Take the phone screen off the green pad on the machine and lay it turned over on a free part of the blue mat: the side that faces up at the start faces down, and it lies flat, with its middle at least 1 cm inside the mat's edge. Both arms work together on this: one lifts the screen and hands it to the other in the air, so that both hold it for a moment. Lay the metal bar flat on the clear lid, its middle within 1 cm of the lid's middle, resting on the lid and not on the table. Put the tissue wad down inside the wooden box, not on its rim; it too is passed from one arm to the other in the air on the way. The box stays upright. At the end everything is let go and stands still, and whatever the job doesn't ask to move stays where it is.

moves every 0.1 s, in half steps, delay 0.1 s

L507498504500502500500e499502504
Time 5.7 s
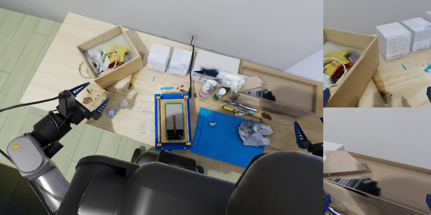C577 R641643272485524596599501515101e600629165 L438644300556527578581502441101e438628196

L531494516504510499500e496506516
L566488530507520496500e492512531
L602478540509530495500e490516548
L633468546512540497500e488520563
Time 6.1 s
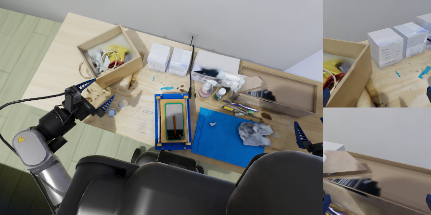C577 R641643272485524596599501515101e600629165 L446643304563524573575502434101e437630200

L659456543516548498500e486520578
L679446532518554497500e489518590
L692440514521560500500e493516602
L699434491524564506500e496508613
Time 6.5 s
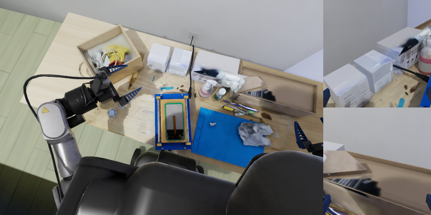C577 R641643272485524596599501515101e600629165 L479634311585516550549510413101e435633216

L696434465525566510500e499500618
L687438440528570513500e503490624
L672450416529570517500e506478627
L649464399533568522500e509466624
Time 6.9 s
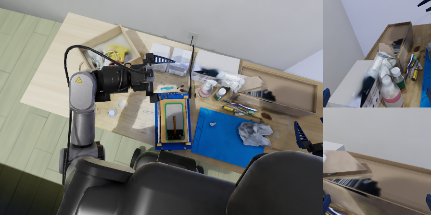C577 R641643272485524596599501515101e600629165 L517622303598518509504529404101e435632239

L623482388534566526500e512456619
L592500383535562530500e515446614
L562518387536558534500e516438603
L536534397535554536500e518430595
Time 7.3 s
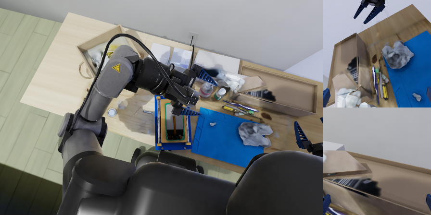C577 R641643272485524596599501515101e600629165 L540619281588538472456545422101e437623262

L512544414535548536500e516426583
L491552430534542534500e515424569
L476554449532534535500e512424559
L464552466530528533500e511426549
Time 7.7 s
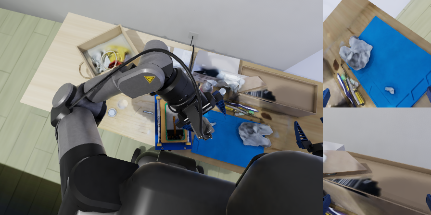C577 R641643272485524596599501515101e600629165 L542628264564566460424545453101e440609278

L457548481527526530500e509430539
L456542491524520527500e508436531
L458536499521516523500e506446523
L465528501517512518500e505456517
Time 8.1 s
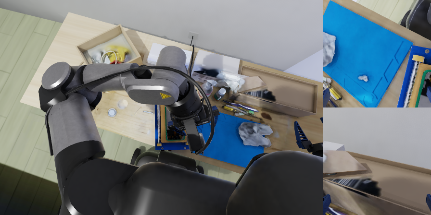C577 R641643272485524596599501515101e600629165 L534638261543583465410535473101e442596286

L472518504512508513500e503468512
L484510502507504509500e502480506
L492504502e501492502
hold
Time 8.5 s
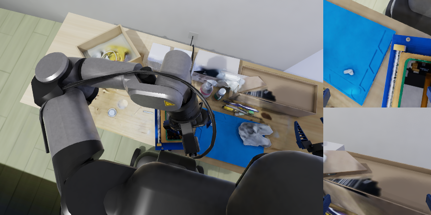C577 R641643272485524596599501515101e600629165 L529641261534589469406529480101e443590288

hold
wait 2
L498506501502502501500e502496501
L491520505509504510500e513484509
L480538510517508518500e526466518
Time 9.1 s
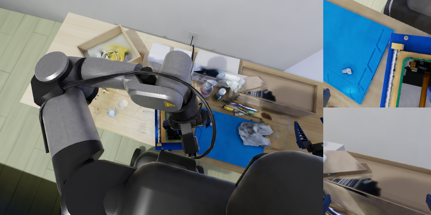C577 R641643272485524596599501515101e600629165 L528642261532590470406528481101e444589288

L468550519523512525500e535452522
L457554531529512529500e539444520
L450548543531512531500e540440518
L447538548531512529500e537442513
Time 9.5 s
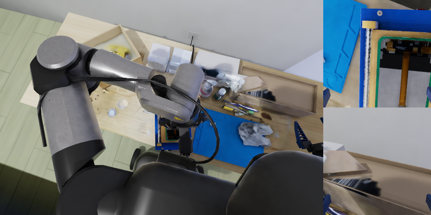C577 R641643272485524596599501515101e600629165 L521652267514598485401513491101e450580292

L453526546525508522500e527450507
L469516531516504514500e516468504
L487506514508500506500e507486502
hold
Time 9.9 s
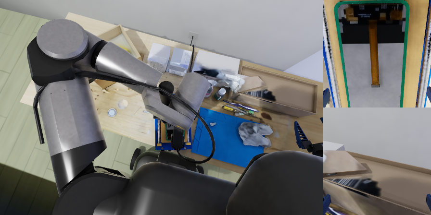C577 R641643272485524596599501515101e600629165 L513656274500600500400500497101e455572294

hold
hold
hold
L502508501500502500477
L505514503500502500477
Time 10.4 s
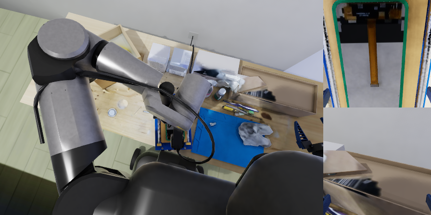C577 R641643272485524596599501515101e600629165 L513657274500600500400500497097e455571294

L504516501498500501486e511482501
L502510499e511470501
L501508504
L503510503
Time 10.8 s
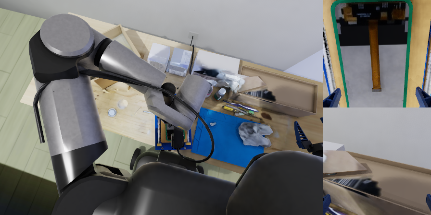C577 R641643272485524596599501515101e600629165 L514659275500600500400500498078e457569294

L504512501
L504512499e508484500
L502510499e510480499
L501506504
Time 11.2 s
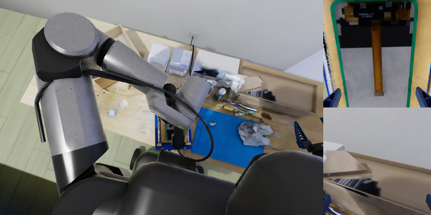C577 R641643272485524596599501515101e600629165 L515661275500600500400500498078e459568294

L502508501
L502510499
L502510499
L502510499e506492500
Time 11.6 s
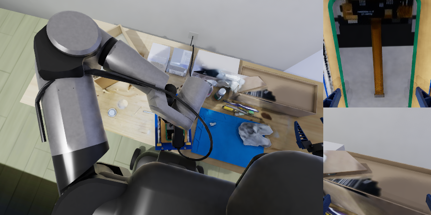C577 R641643272485524596599501515101e600629165 L515663275499600500400499498078e460567294

L502510499e506492500
L501508502
L502510499
L502510499
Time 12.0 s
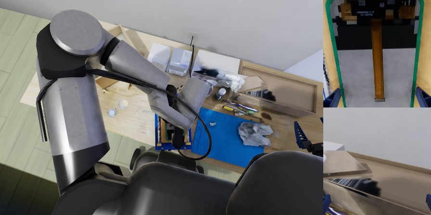C577 R641643272485524596599501515101e600629165 L515664275499600500400499498078e461567294

L499508498
L500504500
hold
hold
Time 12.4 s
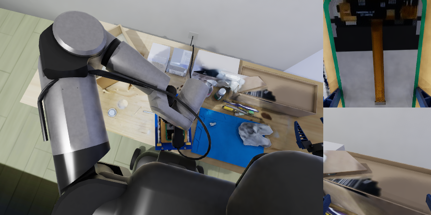C577 R641643272485524596599501515101e600629165 L515665275499600500400499498078e461567294

hold
L499502498499500498477
L499502498499500498477
L498500499500500500484
L498502499500500500484
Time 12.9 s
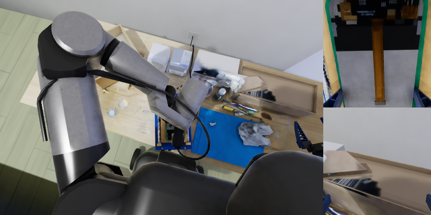C577 R641643272485524596599501515101e600629165 L515665275500600500400500498072e461567294

L498502499500500500484
hold
hold
L498490499
L498478499
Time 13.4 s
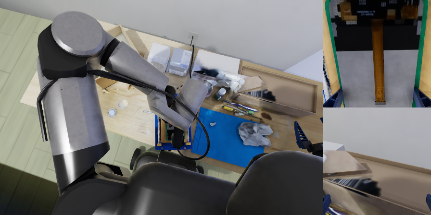C577 R641643272485524596599501515101e600629165 L515665275500600500400500498072e460567294

L504472501499502490490
L511472503499502480490
L510476499496502470490
L512476499496504464490
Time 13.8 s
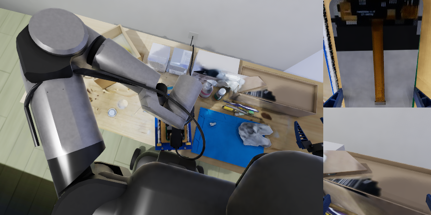C577 R641643272485524596599501515101e600629165 L516661275510600498400510499072e453565292

L510476497496504464490
L510476497496504464490
L510478499496504464490
L510478499496504464490
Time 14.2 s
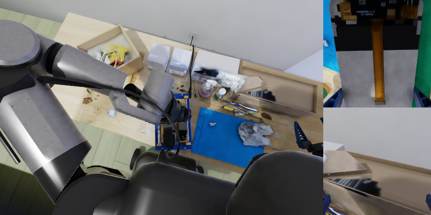C577 R641643272485524596599501515101e600629165 L518656274535593495407536503072e435564285

L508478500496504464490
L506480498494502464490
L506480498494502464490
L506480500494502464490
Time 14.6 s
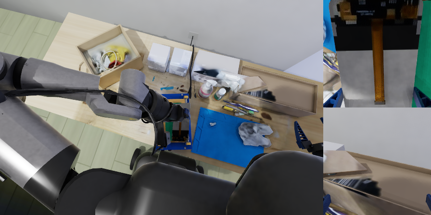C577 R641643272485524596599501515101e600629165 L521651273559580490420560506072e422564275

L504480501492500465490
L504482501492500465490
L509478504494502462490
L512474505495502458490e464562458
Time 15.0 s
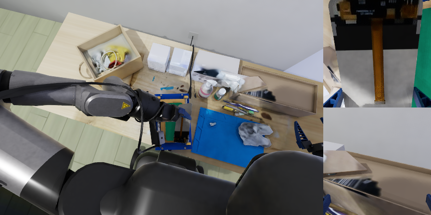C577 R641643272485524596599501515101e600629165 L522648272575564485436576506072e416567268

L511470503494502454490e465572456
L511468503491502451490e471578456
L510468506491500451490e481580460
L508472506492500455490
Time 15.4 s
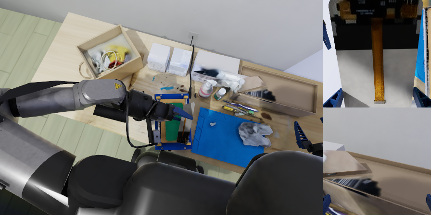C577 R641643272485524596599501515101e600629165 L525643272589541479460591506072e411578262

L509476502491502461490
L509476502494504462490
L509476502496504464490
L509476502494504464490
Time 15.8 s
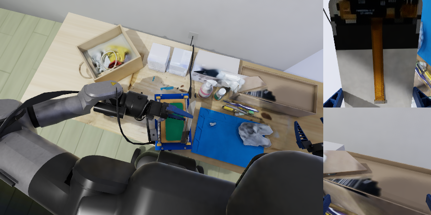C577 R641643272485524596599501515101e600629165 L526638272596513476487599502072e411593257

L507484502496502478490
L504492505500498492490
L501494504
L501496502
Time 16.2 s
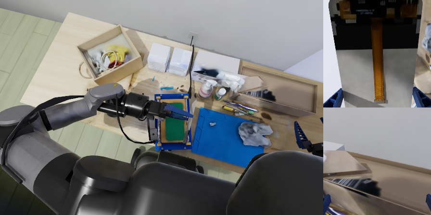C577 R641643272485524596599501515101e600629165 L527636272597500475500600500072e413600256

L501494502
L501494502
L501494502
L501496504
L501496504
L501496502
L501496502
L501496502
hold
R491500507501498502500e502500501
R467496522501492512500e508500506
R433492541501484525500e514500513
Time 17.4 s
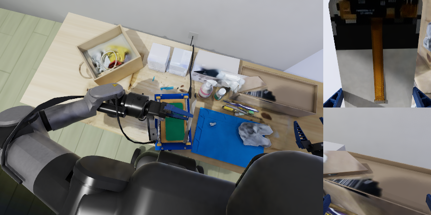C577 R640643273484523596599503516101e600629165 L527635272597500475500600500072e413600255

R397488557499476534500e522502521
R366484562497468542500e528500526
R340482558491462550500e531500531
R322484545484458554500e534498534
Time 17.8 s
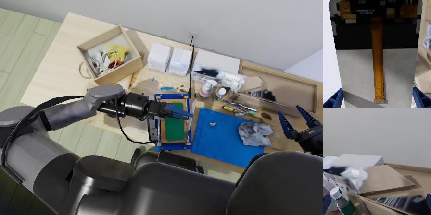C577 R618640284461517591590531532101e604629169 L527635272597500475500600500072e413600255

R310482527478454556500e534496534
R306486503470452558500e535494536
R308488482462452556500e535492536
R319490460456452550500e534490534
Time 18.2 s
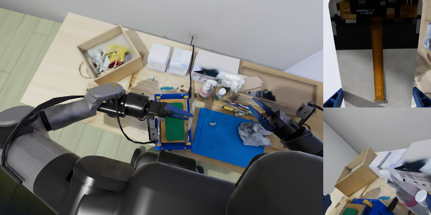C577 R580637288430509571555570545101e611628176 L527635272597500475500600500072e413600255

R335492444452454544500e532490533
R357496431448456539500e529488529
R380498425449460533500e526488526
R404498429454466527500e522488521
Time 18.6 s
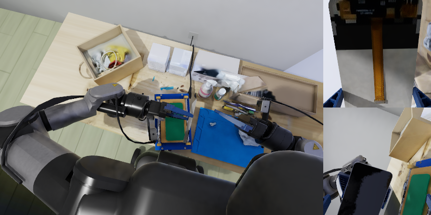C577 R548635276410503543516595526101e617626182 L527635272597500475500600500072e413600255

R427500437460474519500e517490516
R449502452470482512500e513492511
R471500469483488507500e508494506
R488500487492494502500e503498503
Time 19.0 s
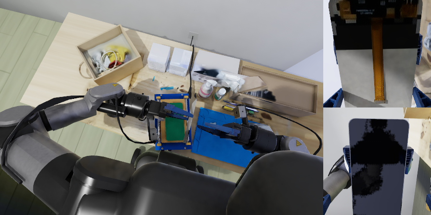C577 R535635265404500527501600502101e620624185 L527635272597500475500600500072e413600255

R497500497
hold
hold
hold
R483500505500500500487
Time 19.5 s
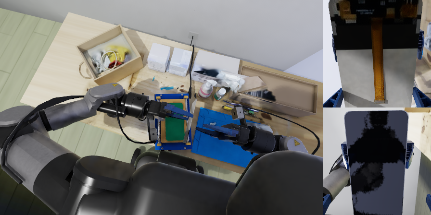C577 R534635264403500526500600500101e620624185 L527635272597500475500600500072e413600255

R471500508500500500487
R467496507501500502492
R480496503
R484496502
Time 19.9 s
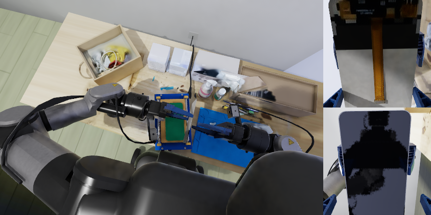C577 R530636265403500526500600500089e619626187 L527635272597500475500600500072e413600255

R485498504
R482498503
R486498502
R488498503
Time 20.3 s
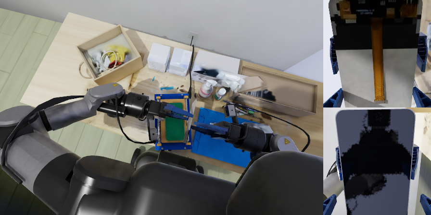C577 R527635266403500526500600500089e618627188 L527635272597500475500600500072e413600255

R488498503
R488498503
R488498501
R492498502
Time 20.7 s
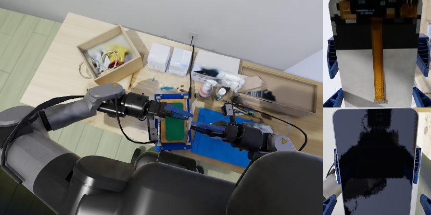C577 R525635266403500526500600500089e617627189 L527635272597500475500600500072e413600255

R496498501
hold
hold
hold
R500500500500500500467
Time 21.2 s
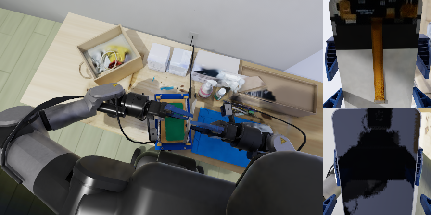C577 R524635266403500526500600500089e617628189 L527635272597500475500600500072e413600255

R500500500500500500467
R500500500500500500479
R500500500500500500484
R500500500500500500484
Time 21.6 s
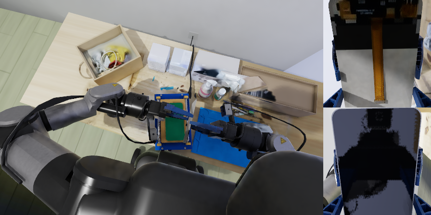C577 R524635266403500526500600500072e617628189 L527635272597500475500600500072e413600255

R500500500500500500484
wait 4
L500500500500500500519
L500500500500500500519
L500500500500500500514
hold
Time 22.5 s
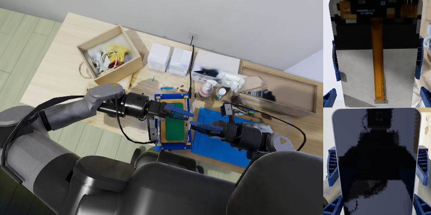C577 R524635266403500526500600500072e617628189 L527635272597500475500600500088e413600255

hold
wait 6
R514500496
R527502493501498498490
R546508487506494490490
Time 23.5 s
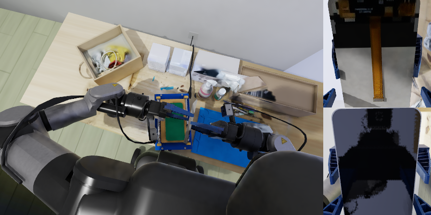C577 R525635266403500525500600500072e618627189 L527635272597500475500600500089e413600255

R557512482509490487490
R553518483513484480490
R544522486516478475490
R539520489519476472490
